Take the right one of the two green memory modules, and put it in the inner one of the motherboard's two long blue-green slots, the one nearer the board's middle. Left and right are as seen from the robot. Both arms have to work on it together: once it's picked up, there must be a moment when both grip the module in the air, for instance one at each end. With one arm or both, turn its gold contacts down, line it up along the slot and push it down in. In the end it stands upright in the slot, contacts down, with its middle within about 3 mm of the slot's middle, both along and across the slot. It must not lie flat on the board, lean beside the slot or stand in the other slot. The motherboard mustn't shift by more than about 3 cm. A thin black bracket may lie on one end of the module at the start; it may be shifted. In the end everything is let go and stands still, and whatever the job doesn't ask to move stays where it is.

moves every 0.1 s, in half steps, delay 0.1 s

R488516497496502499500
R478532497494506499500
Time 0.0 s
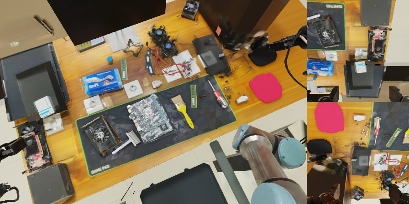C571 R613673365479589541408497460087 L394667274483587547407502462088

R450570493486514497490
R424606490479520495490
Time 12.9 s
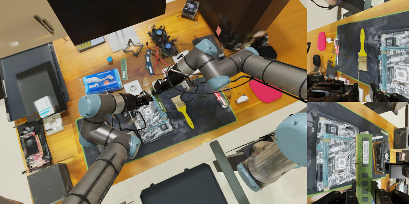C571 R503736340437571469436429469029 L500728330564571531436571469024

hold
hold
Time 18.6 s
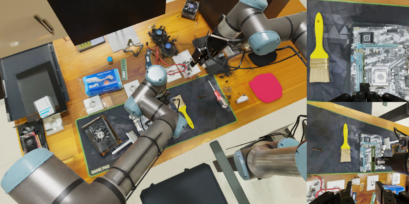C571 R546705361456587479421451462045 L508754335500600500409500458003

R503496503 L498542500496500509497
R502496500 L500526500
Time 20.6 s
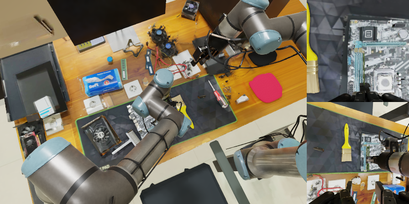C571 R546704361457588479421452462045 L508765335493600497409492458003

L500508500
L500506500
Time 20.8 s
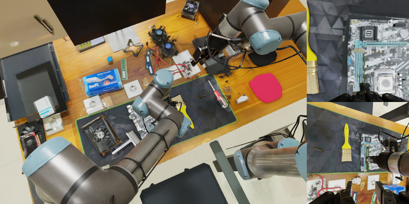C571 R546704361457588479421452462045 L508766335493600497409492458003

L500506500
L500506498
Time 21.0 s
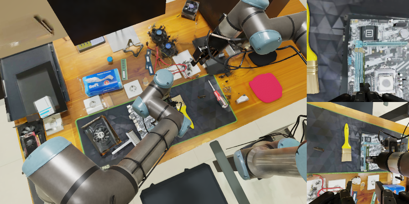C571 R546704361457588479421452462045 L508766335493600497409492458003

L498506498
L498506498
L498506498
L498504498
L498504498
L498504498
L498504498
L498504498
L500504498
L500504498
L502504498
L502504498
L504504499
L504504499
L504504499
L506504499
L506504499
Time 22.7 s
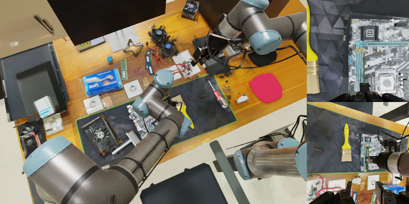C571 R546704361457588479421452462045 L508766335493600498409493458003

L504504499
L504504499
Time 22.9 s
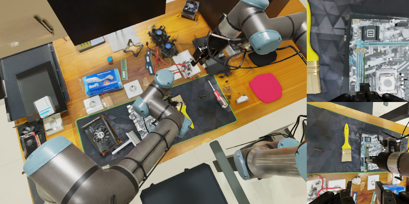C571 R546704361457588479421452462045 L509766335493600498409493458003

L504504499
L504504499
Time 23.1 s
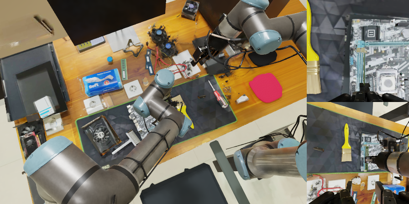C571 R546704361457588479421452462045 L509766335493600498409492459003

L506502501
L504502501501500494497
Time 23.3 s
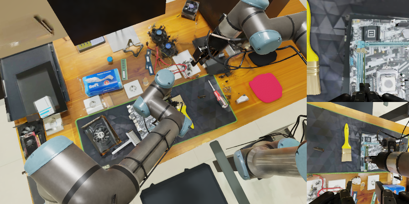C571 R546704361457588479421452462045 L509766335493600497409492459003

L504502501502500490497
L502502498505500485497
L500500500500500500497
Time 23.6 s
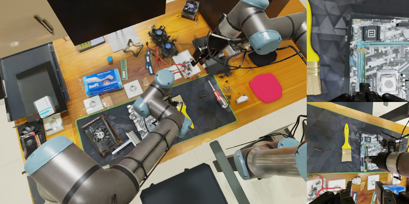C571 R546704361457588479421452462045 L509767335494600498409493458003

hold
L500498500
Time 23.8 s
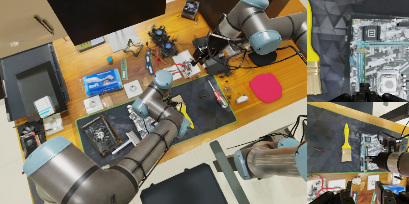C571 R546704361457588479421452462045 L509767335495600498409495458003

hold
hold
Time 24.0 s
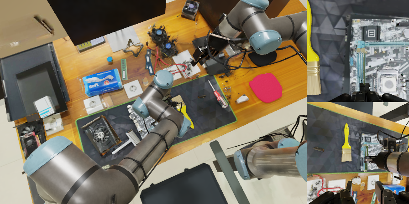C571 R546704361457588479421452462045 L509767335494600498409494458003

hold
hold
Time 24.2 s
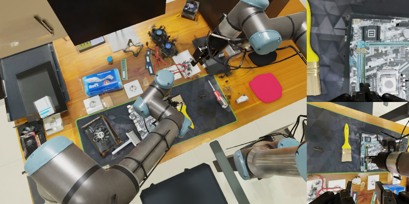C571 R546704361457588479421452462045 L509767335493600497409493458003

hold
hold
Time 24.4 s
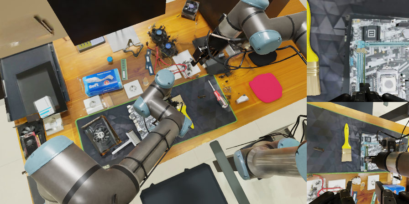C571 R546704361457588479421452462045 L509767335493600497409492458003

hold
L500500500504500493497
L498502500505500487497
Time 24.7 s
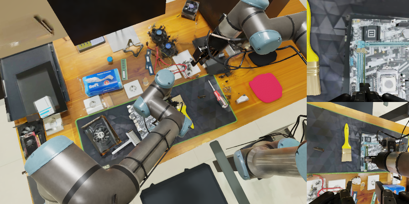C571 R546704361457588479421452462045 L509767335493600497409493458003

L496504499506500483497
L494504499506500481497
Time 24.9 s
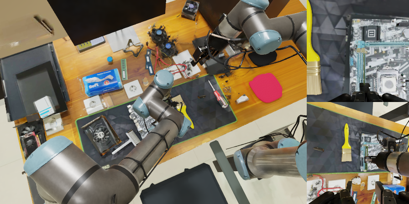C571 R546704361457588479421452462045 L509767335495600498409495458003

L496504499505500485497
L497504497504500491497
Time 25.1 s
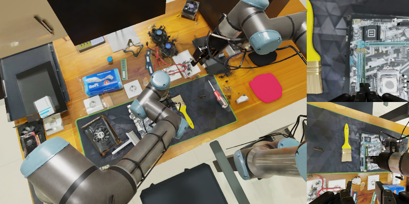C571 R546704361457588479421452462045 L509767335499600500409499458003

L497502497
L497502497
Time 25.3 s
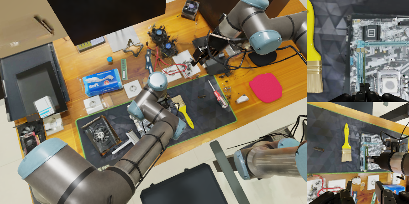C571 R546704361457588479421452462045 L509767335502600501409502458003

hold
hold
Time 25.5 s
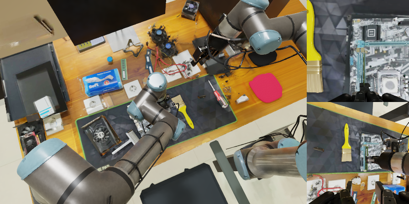C571 R546704361457588479421452462045 L509767335502600501409503458003

hold
hold
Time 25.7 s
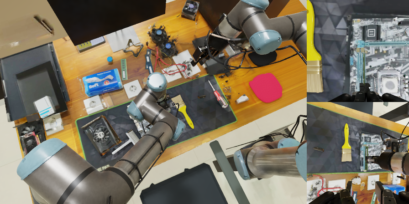C571 R546704361457588479421452462045 L509767335503600501409503458003

hold
L498500498
L498500498500500500514
L498500498500500500511
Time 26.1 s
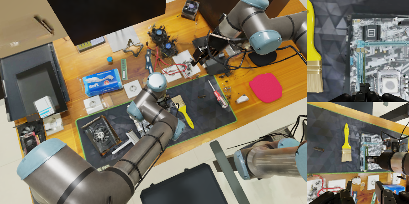C571 R546704361457588479421452462045 L509767335503600501409503458003

L498500498500500500511
L498500498500500500511
